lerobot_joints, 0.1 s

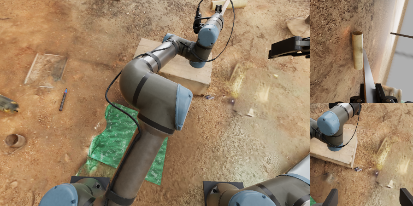R joints -72 -55 -110 -79 83 14, 378 -329 500, 48 1 -88, 3 -100 0, 88. L joints -117 -157 -48 4 93 -106, 861 -304 240, 87 -36 -35, 40 9 91, 17. Camera 82 -8 834, 42 3 -91, 3 -100 -2
{"right_j1.pos": -72.0, "right_j2.pos": -54.6, "right_j3.pos": -110.1, "right_j4.pos": -78.5, "right_j5.pos": 83.0, "right_j6.pos": 14.2, "right_grip.pos": 100, "left_j1.pos": -117.5, "left_j2.pos": -156.9, "left_j3.pos": -48.3, "left_j4.pos": 4.2, "left_j5.pos": 93.3, "left_j6.pos": -105.5, "left_grip.pos": 19}

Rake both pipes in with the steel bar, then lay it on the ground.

{"right_j1.pos": -72.0, "right_j2.pos": -54.6, "right_j3.pos": -110.1, "right_j4.pos": -78.5, "right_j5.pos": 83.0, "right_j6.pos": 14.2, "right_grip.pos": 100, "left_j1.pos": -118.2, "left_j2.pos": -154.8, "left_j3.pos": -52.0, "left_j4.pos": 5.8, "left_j5.pos": 93.8, "left_j6.pos": -105.7, "left_grip.pos": 0}
